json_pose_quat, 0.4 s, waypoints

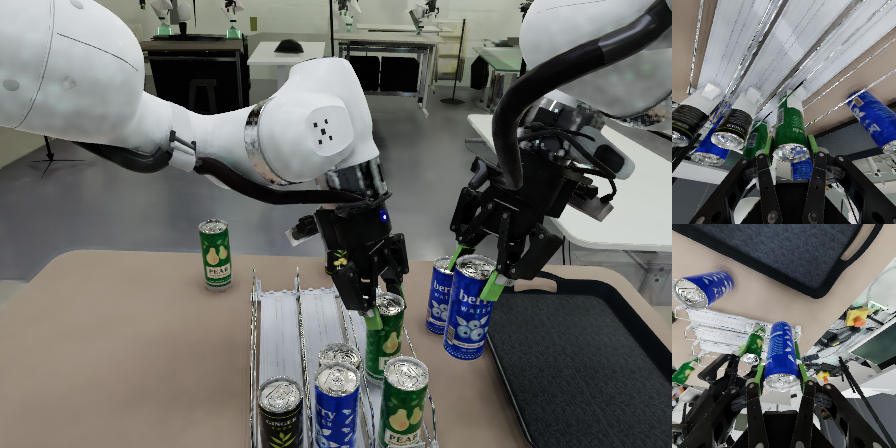R 396 -177 226, -17 34 -93, -90 -44 0, 53. L 443 -83 131, -23 -31 -92, 81 -58 0, 53. Camera -85 -15 554, 88 1 -47, 2 -100 2
{"right": {"position": [0.396, -0.177, 0.226], "rotation": [0.101, -0.833, 0.519, 0.164], "gripper": 0.053}, "left": {"position": [0.443, -0.083, 0.131], "rotation": [0.087, 0.872, 0.449, -0.174], "gripper": 0.053}}

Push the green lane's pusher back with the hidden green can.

{"right": {"position": [0.400, -0.086, 0.222], "rotation": [0.102, -0.832, 0.520, 0.164], "gripper": 0.012}, "left": {"position": [0.532, -0.071, 0.133], "rotation": [0.122, 0.750, 0.632, -0.150], "gripper": 0.012}}
